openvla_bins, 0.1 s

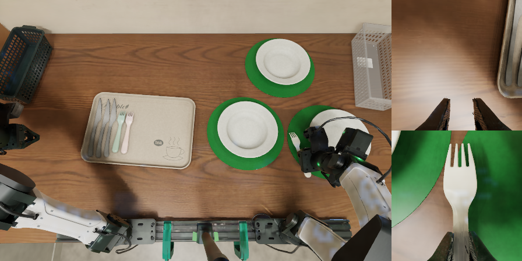R 351 78 754, -12 -9 99, 98 -15 10, 14. L -494 22 691, 24 5 97, 97 -9 -24, 22. Camera 785, 1 -33 -95

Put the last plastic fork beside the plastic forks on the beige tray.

111 126 123 128 128 131 22 128 128 128 128 128 128 59
